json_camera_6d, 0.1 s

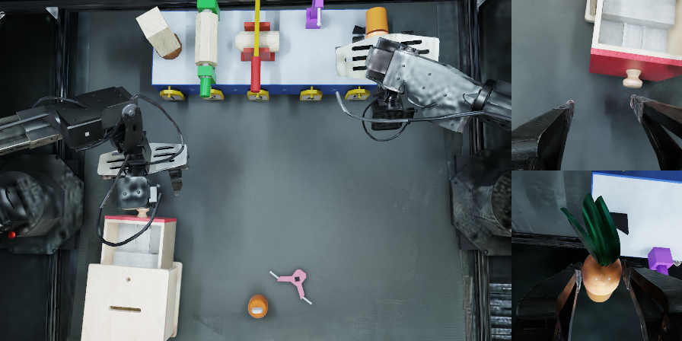R 210 -216 724, 13 -39 91, -99 5 16, 38. L -183 43 794, 6 66 75, -99 12 -2, 57. Camera 868, -6 -8 -99
{"right": {"position": [0.210, -0.216, 0.724], "rotation": [0.109, 0.919, 0.380, -0.985, 0.049, 0.163], "gripper": 0.038}, "left": {"position": [-0.183, 0.043, 0.794], "rotation": [0.100, 0.746, -0.658, -0.993, 0.117, -0.019], "gripper": 0.057}}

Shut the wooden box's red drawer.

{"right": {"position": [0.200, -0.225, 0.742], "rotation": [0.062, 0.928, 0.368, -0.991, 0.014, 0.132], "gripper": 0.028}, "left": {"position": [-0.218, 0.056, 0.815], "rotation": [-0.067, 0.769, -0.636, -0.998, -0.047, 0.049], "gripper": 0.058}}
